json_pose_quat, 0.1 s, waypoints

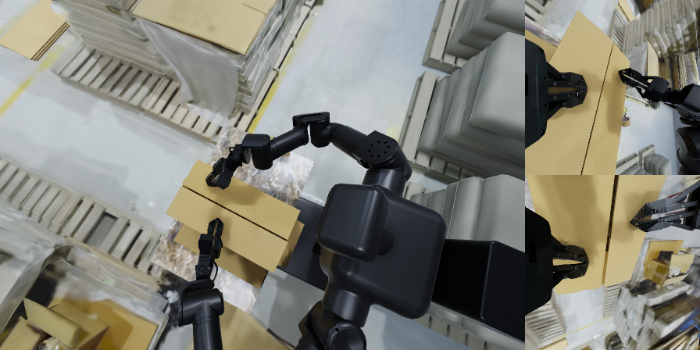R 559 0 285, 44 51 -74, 88 -7 47, 0. L 448 132 286, 30 -71 -64, -94 -32 -9, 0. Camera 248 92 1204, 11 -24 -96, -91 -41 0
{"right": {"position": [0.559, 0.000, 0.285], "rotation": [0.015, -0.636, -0.682, -0.361], "gripper": 0.000}, "left": {"position": [0.448, 0.132, 0.286], "rotation": [0.212, 0.724, -0.544, 0.367], "gripper": 0.000}}

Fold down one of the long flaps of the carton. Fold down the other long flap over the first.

{"right": {"position": [0.556, 0.003, 0.273], "rotation": [0.015, -0.639, -0.683, -0.354]}, "left": {"position": [0.447, 0.130, 0.272], "rotation": [0.209, 0.726, -0.545, 0.362]}}
